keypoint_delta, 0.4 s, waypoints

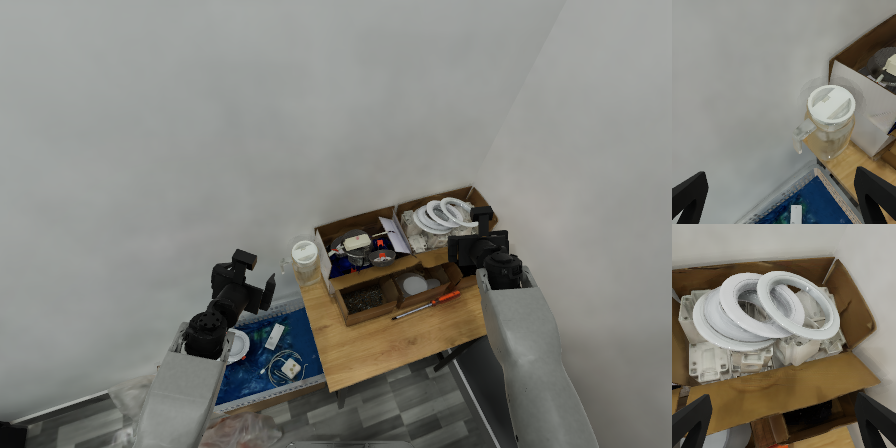R 343 718 445, 8 62 78, 99 -15 1, 89. L -188 696 339, 17 52 84, 94 16 -29, 89. Base. Camera 998, 0 83 56, 100 0 0

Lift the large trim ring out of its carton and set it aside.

R500500500 L500500500 B518508491
